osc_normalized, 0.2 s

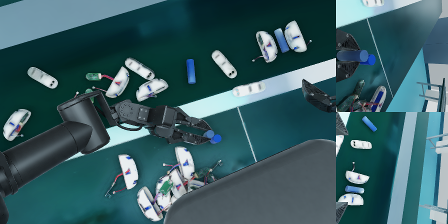R 261 -337 203, 77 21 -60, 26 -97 0, 108. L 197 -67 41, -45 -78 -42, -87 50 1, 20. Camera 164 52 837, 15 -5 -99, -31 -95 0

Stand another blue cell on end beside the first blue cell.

[0.000, 0.000, 0.000, 0.000, 0.000, 0.000, -1.00, 0.007, 0.000, 0.004, -0.001, -0.005, 0.003, 0.34]
